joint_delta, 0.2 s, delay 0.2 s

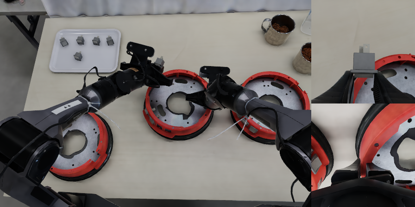R joints 35 110 -64 -16 37 50, 338 -104 63, 27 -2 -96, 5 100 0, 8. L joints -28 103 -58 -47 4 39, 412 69 140, 63 -38 -68, -40 -91 13, 23. Camera 0 1 853, 38 8 -92, 6 -100 -7

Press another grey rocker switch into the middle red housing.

R505510508499500501492 L391400646473332445493
